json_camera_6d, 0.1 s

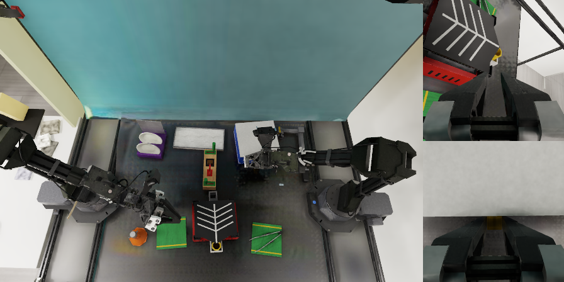R 200 81 1049, -5 11 99, 100 -8 6, 16. L -113 247 829, 87 43 26, 11 35 -93, 14. Camera 1034, 1 -44 -90
{"right": {"position": [0.200, 0.081, 1.049], "rotation": [-0.086, -0.990, 0.108, 0.995, -0.081, 0.056], "gripper": 0.016}, "left": {"position": [-0.113, 0.247, 0.829], "rotation": [0.488, -0.836, -0.252, 0.111, 0.345, -0.932], "gripper": 0.014}}

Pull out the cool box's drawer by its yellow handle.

{"right": {"position": [0.200, 0.081, 1.049], "rotation": [-0.087, -0.990, 0.108, 0.995, -0.081, 0.056], "gripper": 0.000}, "left": {"position": [-0.134, 0.237, 0.823], "rotation": [0.592, -0.687, -0.421, 0.071, 0.565, -0.822], "gripper": 0.015}}
